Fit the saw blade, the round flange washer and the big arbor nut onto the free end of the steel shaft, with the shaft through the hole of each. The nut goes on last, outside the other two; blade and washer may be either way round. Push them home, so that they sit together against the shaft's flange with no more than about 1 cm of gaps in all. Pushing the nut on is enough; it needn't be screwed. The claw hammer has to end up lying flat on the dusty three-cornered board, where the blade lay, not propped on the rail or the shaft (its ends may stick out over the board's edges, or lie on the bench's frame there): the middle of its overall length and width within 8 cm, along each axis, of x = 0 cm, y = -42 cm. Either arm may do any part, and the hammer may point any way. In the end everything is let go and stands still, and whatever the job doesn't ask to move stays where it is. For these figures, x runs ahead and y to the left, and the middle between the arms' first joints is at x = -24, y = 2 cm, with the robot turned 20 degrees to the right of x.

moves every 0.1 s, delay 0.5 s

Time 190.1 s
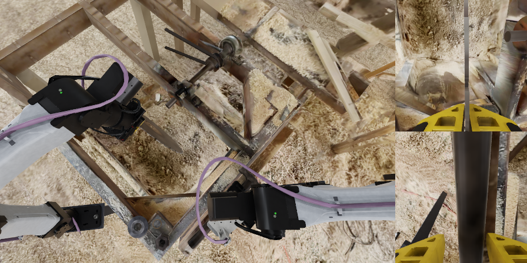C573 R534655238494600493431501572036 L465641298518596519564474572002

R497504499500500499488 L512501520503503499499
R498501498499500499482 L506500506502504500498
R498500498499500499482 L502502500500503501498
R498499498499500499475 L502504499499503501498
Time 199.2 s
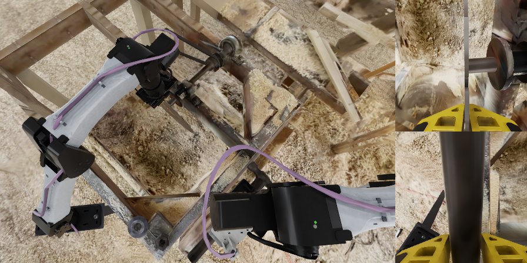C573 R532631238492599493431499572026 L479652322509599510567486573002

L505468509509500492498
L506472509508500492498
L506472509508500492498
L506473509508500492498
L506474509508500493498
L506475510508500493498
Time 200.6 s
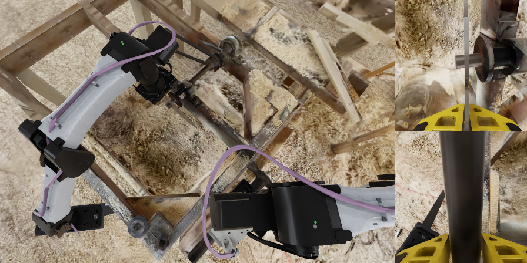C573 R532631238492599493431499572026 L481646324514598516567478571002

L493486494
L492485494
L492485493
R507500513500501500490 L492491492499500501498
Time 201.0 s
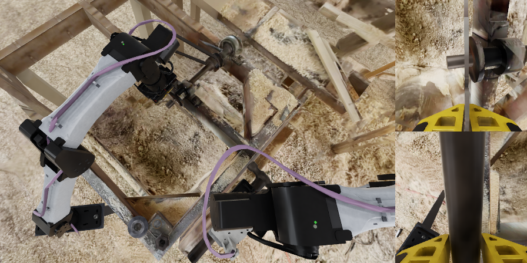C573 R532631238492599493431499572026 L482647326516597518566476571002

R513501527 L492497491497500502499
R519501536500502500490 L491502491496500503498
R524501541502501501490 L491508490495500504498
R527500539502499502490 L491514489494500505498
R526499536502498503490 L491519488493500506498
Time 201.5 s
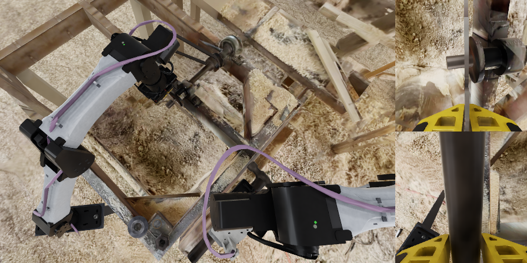C573 R532631238492599493431499572026 L482647326516597518566476571002

R526501536502498502490 L491523487492500507514
R525502536502497501490 L491524487491500507505
R524503534501497500490 L489529486490500508500
R524503534501497500490 L485532481487500510508
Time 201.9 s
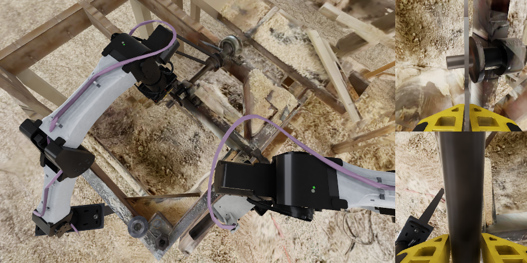C573 R536632252491599494436499577026 L482647326516597517566476571002

R525502533502496501490 L484533480486499511512
R525503532502496501490 L483534479486499512508
R524503532501496500490 L482534478485499512520
R523503533501496499490 L482535478485499513519
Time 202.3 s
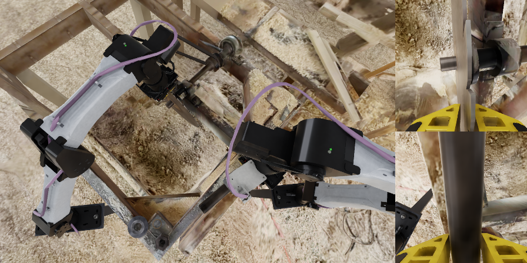C573 R543631266489599496439496579026 L484648327519596520566473570006

R521504531500496499490 L481535478485499513510
R519507533499497498490 L482537478484499513519
R518509535499497498490 L480540477483499514519
R516509533498497498490 L480541477483499514510
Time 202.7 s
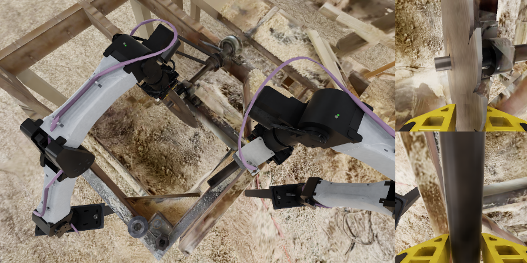C573 R549632279489599498441495580026 L485647328520596521566471570026

R516512533498497498490 L480541476483499514518
R516514534498497498490 L480540476483499514518
R516515532497497498490 L480539476483499514509
R516517532498497499490 L479529475487499510510
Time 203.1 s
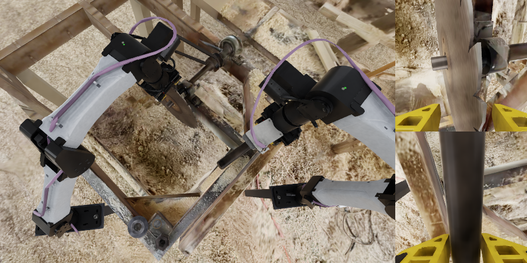C573 R556633290490600498443496582026 L485645329521595523565469569053

R516519532499497500490 L478520474490499507510
R515520530500498500490 L478511474493499505505
R515522530 L481495474497501501505
R515523531500499501490 L482488473499503500505
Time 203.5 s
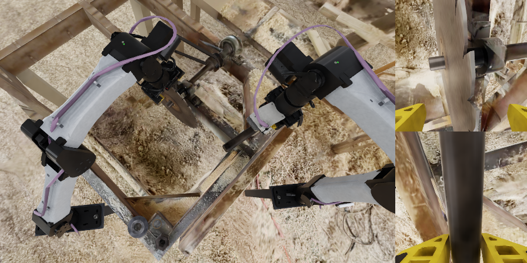C573 R562638302493600495444500583026 L486645330522595523565468569071

R515523531 L481495470498505501500
R516523532 L480508464495509506500
R515523533500499501490 L479519459492512510500
R514522531 L479526456490514512500
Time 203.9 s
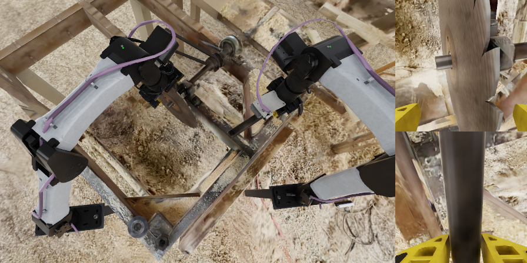C573 R567644313493600494445501583026 L484643327524594525564465568082

R514525530 L477528449490518514500
R514528527500499501490 L476527443490521515500
R510523519 L477526449490518515500
R507525513 L476524447490520515500
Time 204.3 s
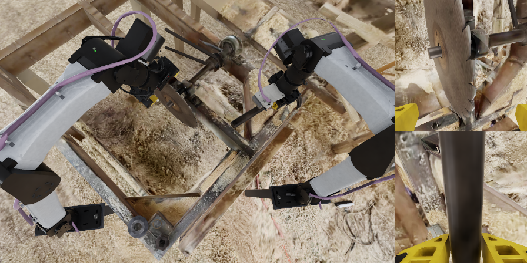C573 R572652323493600494446501584026 L482633323532589532566454560084

R505527509 L473527442489522517500
R503521504 L473531448488518517500
R504527498 L471529445488519517500
R504532493497500499490 L469529442488521518500
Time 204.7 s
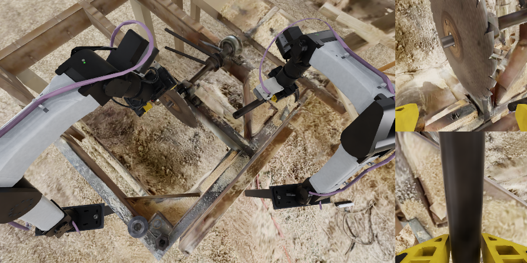C573 R577662333492600494447501585026 L480632313534590529577456547084

R503527491496500499490 L470532447487517518500
R503525492496500499490 L470531443488519518500
R503521493 L469533441488521519500
R503516493 L469535447488517519500
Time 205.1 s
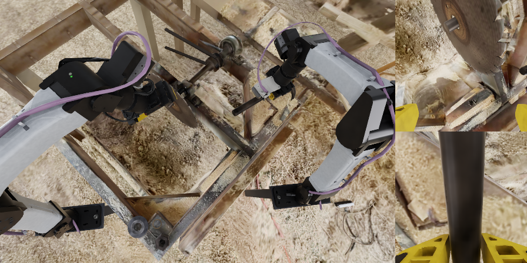C573 R577667338491600497447498585026 L479630304535590526585458530084

R503516491497500499490 L469535446489519519500
R503517490497500499490 L467538444489521520500
R504515489496500499490 L468538451489516519500
R504516489496500499490 L468539449490518519500
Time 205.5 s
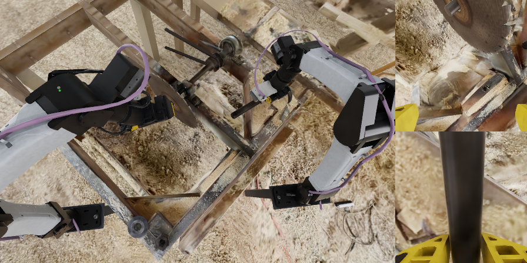C573 R577673338492600496447499585026 L477630295535591522591462516084

R504516490496500499490 L467542447491519520500
R504514489496500499490 L467541453491516519500
R504515489496500499490 L469541452492517519500
R504519489496500499490 L469542453493519519500
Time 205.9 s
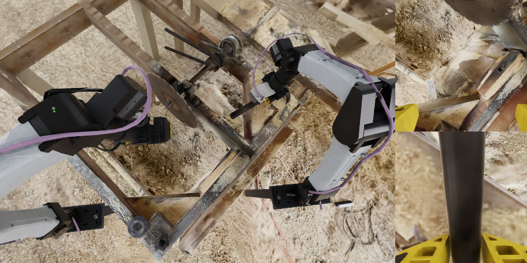C573 R577677338491600497447498585026 L476632282533593516594468495084

R504519489496500499490 L468541459493515519500
R504522489496500499490 L467542456494517520500
R504525488495500499490 L466543456496519520500
R504524488495500499490 L465541462496515519500
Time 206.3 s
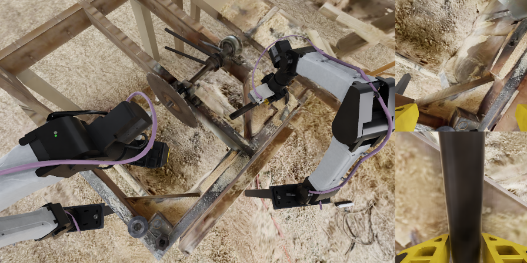C573 R577678338491600497447498585026 L474635273531594511594472479084

R504524487495500499490 L465541459496517520500
R504524487495500499490 L464542459497518520500
R504524487495500499490 L464540464497515520500
R504518487495500499514 L462541462498516521500
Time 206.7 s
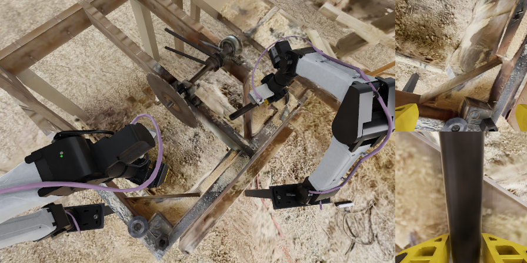C573 R577679338491600498447497585026 L473641261528596506589476460084

R504513487495500499500 L462541462499518521500
R504512487495500499496 L461539467499515520500
R505511484493500499504 L459540465499516521500
R505511485494500499508 L459540465501517521500
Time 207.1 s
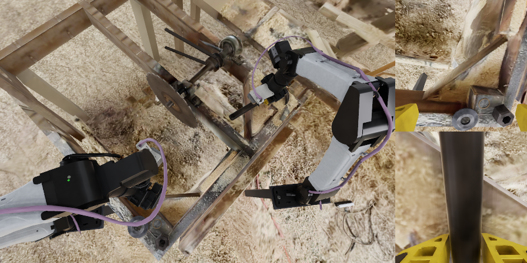C573 R577679338491600498447497585026 L473646251526596503581480446084

R504511486494500499508 L459537471501514521500
R504508486494500499513 L457539470502516521500
R504506486494500499513 L457540471503517521500
R504505486494500499507 L456538476503514521500
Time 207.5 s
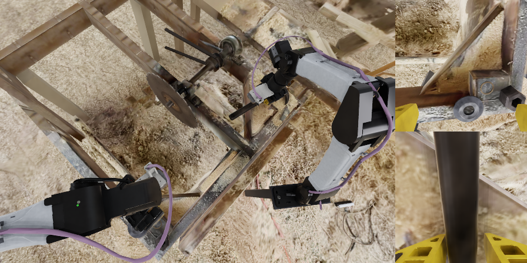C573 R577679339491600499447496585032 L472652240523597500570484430084

R504492486494499499506 L456538474504516522500
R504480485494500498506 L456540474505517522500
R504480484494500498500 L456539480505514522500
R505472483494500498500 L456536493505508522500
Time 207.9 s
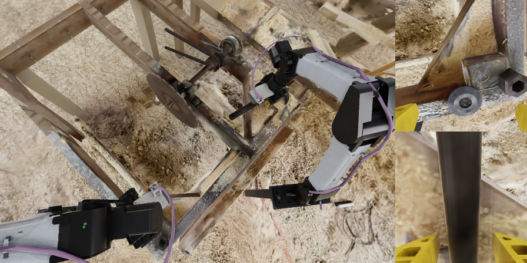C573 R577679339491600499447496585052 L471657229519598498555487418084

R506468480493500498500 L458530507505502521500
R505465481493500498500 L459527510506500520500
R505468480493500498500 L458527510506500521500
R506475478492500498500 L457527510506500521500
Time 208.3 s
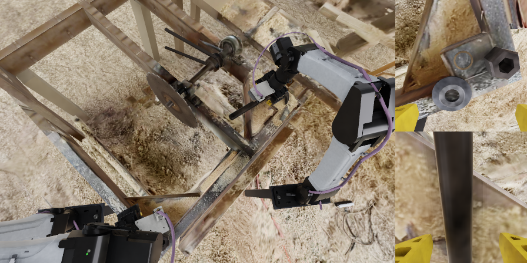C573 R577674340491600500447495585058 L469661216517598495538489408084

R506482478491500498500 L457527510505499521500
R506487479492499498500 L457527510505499521500
R505489481492500498500 L457527510505500521500
R505492482493500498500 L457527510505500521500
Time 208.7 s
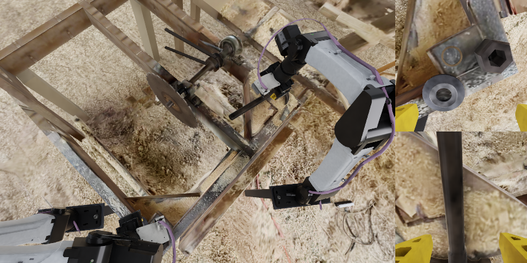C573 R576662341490600501447494585058 L470662216517598495536489408084

R505493483493500498500 L457527509505500521500
R505496483493500498500 L457527509505500521500
R504495484494500498500 L457527509505500521500
R504496485494500498500 L456527510505500521500
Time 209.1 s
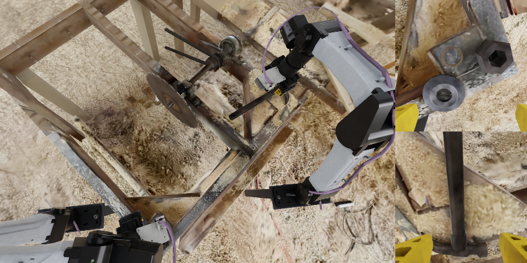C573 R577655340491600500447495585058 L470662216517598495536489407084

R504498485494500498500 L456527510505499521500
R504501486494500498500 L456527509505500521500
R504504486494500498500 L456527509505500521500
R504505486494500498500 L456527510505499521500
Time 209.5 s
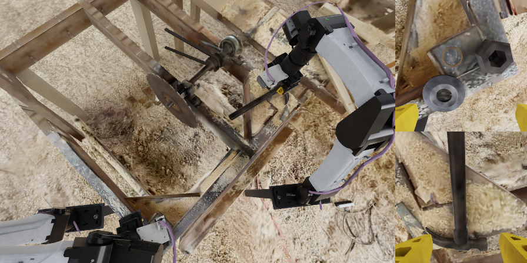C573 R577652340491600499447496585058 L470662216517598495536489407084

R504505487494500499500 L456527510505499521500
R504505487494499499500 L456527510505499521500
R504505487495499499500 L456527509505499521500
R504505488495500499500 L456527510505499521500
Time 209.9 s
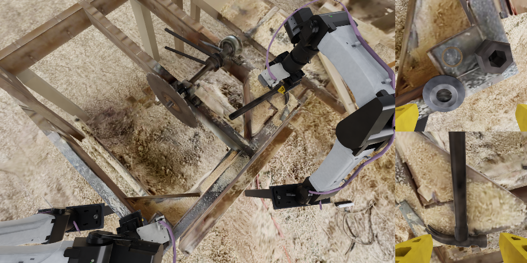C573 R577650339491600499447496585058 L470662216517598495536489407084

R504505488495500498500 L460523509505500520500
R504505488495500499500 L464519508505500518500
R504505488495500499500 L464518508504500517500
R504505488495500499500 L464517508504500517500
R504505488495500499500 L464517508504499517500
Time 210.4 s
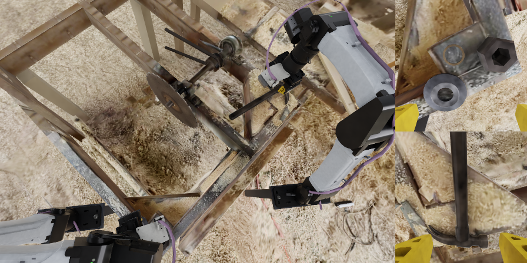C573 R577650339491600498447497585058 L468664216514599496537491407084

R504505488495500499500 L464517507504500517500
R504505488495500499500 L464517507504500517500
R503504489496500499500 L464517507504500517500
R502502493497499499500 L464517508504499517500
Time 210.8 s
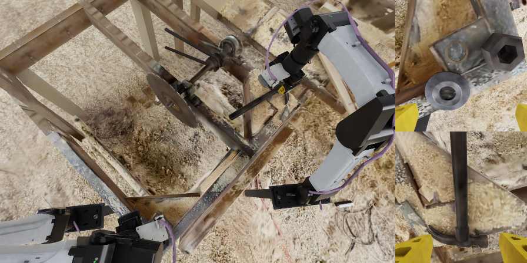C573 R577650339491600498447497585058 L468664216513599497537492407084

R501500497 L464517508504499517500
L467515507504500515500
L471512506503500513500
L472512506503500513500
L473511505503500513500
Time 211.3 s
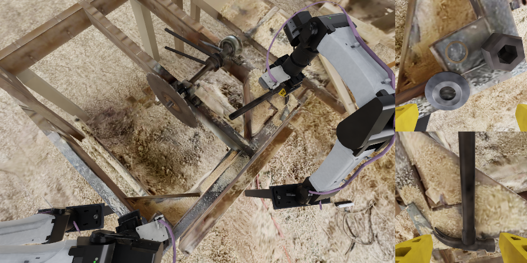C573 R578651337492600495447500585058 L468664216513599497537492407084

L473511505503500513500
L473511505503500513500
L473511506503499513500
L475513506503499512500
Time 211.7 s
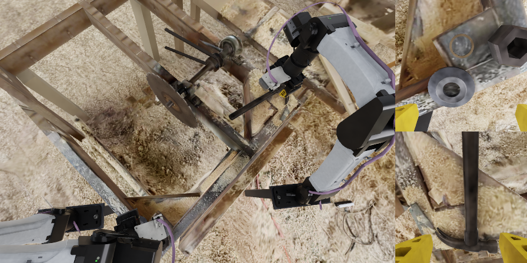C573 R578651336492599493447501585058 L466666217510599498537494407084

L476516507503499512500
L477518507503500512500
L478518507502500512500
L478516507502500512500
L478513507502499511500
L477512506502499511500
L476511506502499511500
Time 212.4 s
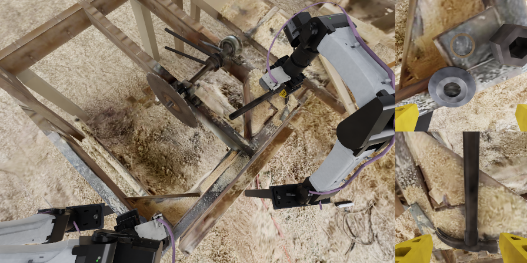C573 R578651336492599494446501584058 L465667217509600498537495407084

L476511506502499511500
L476511506502499511500
L476511506502499511500
L475511506502499511500
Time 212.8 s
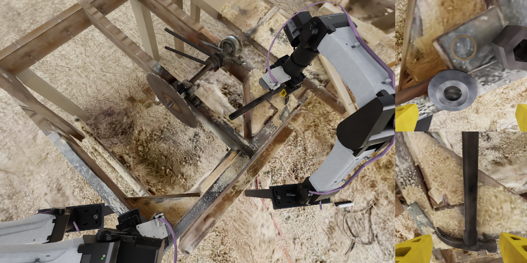C573 R578651336492599494446501584058 L466668217508600498537495407084

L475511506502499511500
L478509505502500510500
L481507505502500509500
L482507505502500509500
L482507505502500509500
L482507505502499509500
L482506505502499509500
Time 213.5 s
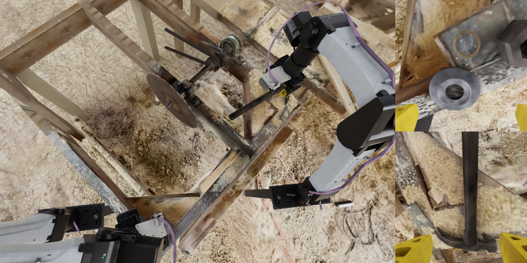C573 R578651336492599494446501584058 L465669218507600498537496407084

L482506505502499508500
L482506505502499508500
L482506505502499508500
L482506505502499508500
L482506505502499508500
L484505504501499507500
L489503503501500506500
L493502501501500504500
L496501500
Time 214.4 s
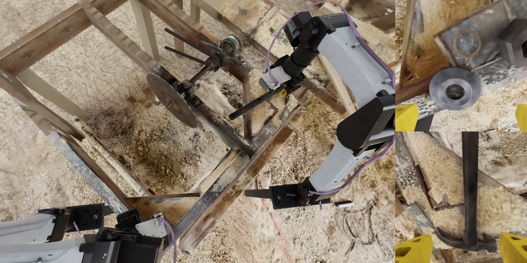C573 R578651336492599494446501584058 L464669218506600498537496407084

L498500500
hold
hold
L499503499
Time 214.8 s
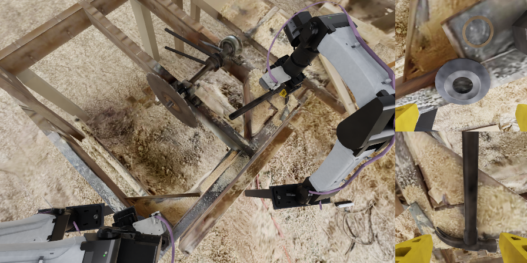C573 R578651336492599494446501584058 L461670219501600500538499407084

L500506499
L500507500
L500509500500500500505
L501509499500500499505
L503508499
L504509499
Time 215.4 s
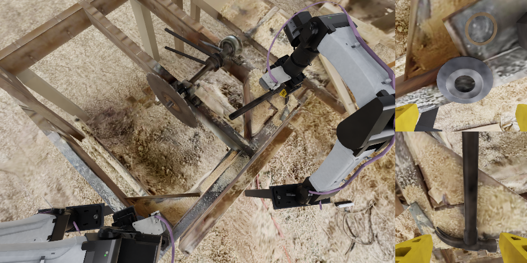C573 R578651336492599494446501584058 L460671219499600500538501407084

L504509499
L503509499
L503509499
L504509499
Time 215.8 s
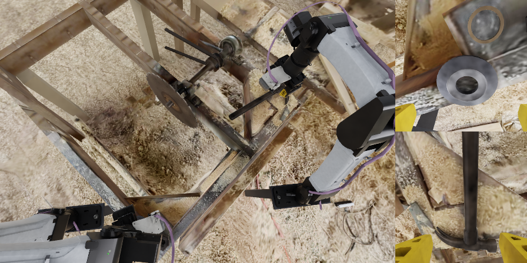C573 R578651336492599494446501584058 L459673219498600500538501407088

L503509500
L503509499
L503509499
L503508499
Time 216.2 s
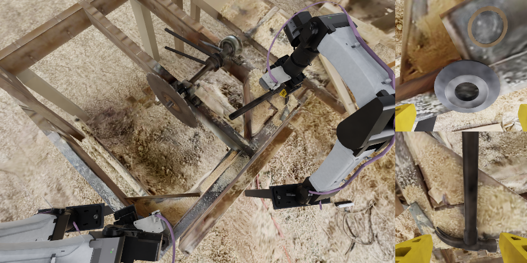C573 R578651336492599494446501584058 L460676219498600500538501407088

L503509499
L503509499
L502509500
L502509500
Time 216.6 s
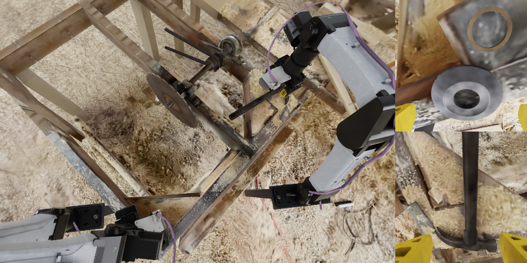C573 R578651336492599494446501584058 L460678219498600500538501407088

L503509499
L503509499
L500500500500500500500
hold
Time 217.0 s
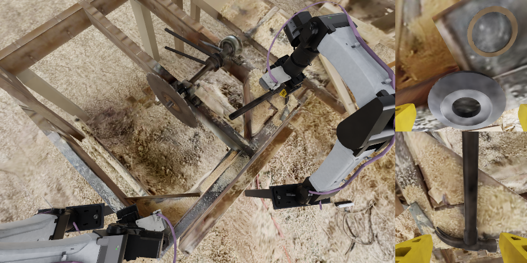C573 R578651336492599494446501584058 L460681219498600500538501407088

L500499500
L501498500
L501497500
L501497500
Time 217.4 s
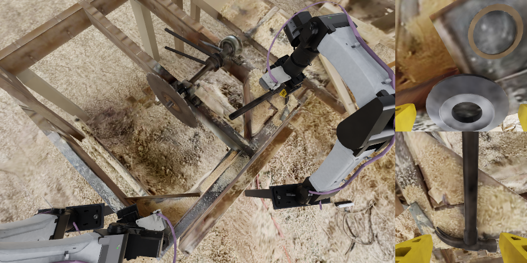C573 R578651336492599494446501584058 L460682219498600500538501407088

L501497500500500499477
L501497500500500499477
L501497500500500499462
L501497500500500499473
L501497500500500499478
L501497500500500500478
L501497500500500500478
L501497500
